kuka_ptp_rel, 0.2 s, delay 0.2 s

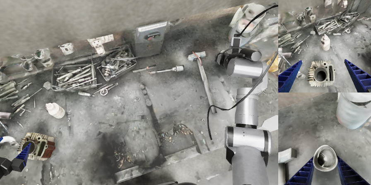R joints -51 -38 -16 -51 -21 60 -90, 609 -510 48, 66 -22 -72, -31 -95 0, 50. L joints 45 66 59 -123 109 51 117, 341 414 220, 76 -31 -57, -38 -93 1, 103. Camera 197 5 885, 34 -7 -94, -19 -98 0

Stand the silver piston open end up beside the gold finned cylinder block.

R: PTP_REL {A1 3.74, A2 -1.49, A3 -1.52, A4 -12.63, A5 -4.01, A6 9.86, A7 -1.03}
R: GRIP(9.0)
L: PTP_REL {A1 -0.15, A2 1.89, A3 -0.47, A4 -0.44, A5 -0.11, A6 0.06, A7 -0.31}
